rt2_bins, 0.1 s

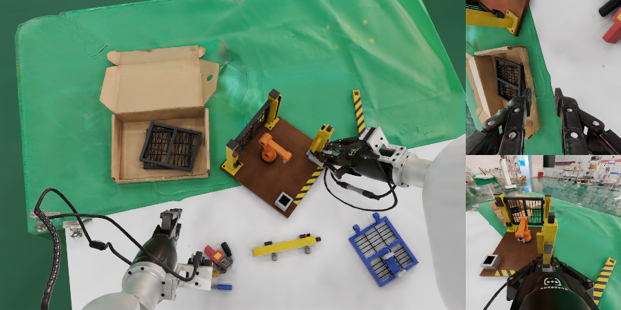R 454 -84 42, 51 49 -71, 69 -72 0, 20. L 316 285 124, 56 -14 -82, -79 21 -57, 29. Camera 148 184 988, 33 -5 -94, -15 -99 0

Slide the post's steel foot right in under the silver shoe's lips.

0 126 127 128 128 128 128 255 128 128 128 128 128 128 192
